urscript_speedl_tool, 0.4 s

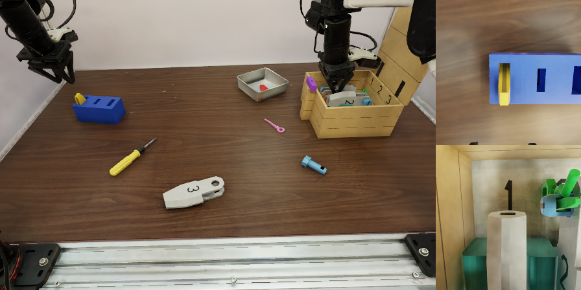R 309 394 675, 21 98 5, 1 5 -100, 31. L -396 316 626, 5 97 25, 98 0 -18, 31. Camera 454, -2 66 75, 100 3 0

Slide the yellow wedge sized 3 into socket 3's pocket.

speedl(in_tool([-0.001, -0.002, -0.064, 0.01, 0.00, 0.00]), a=5) # right
rq_move(166) # right
speedl(in_tool([0.001, -0.001, 0.000, 0.00, 0.00, -0.01]), a=5) # left
rq_move(169) # left
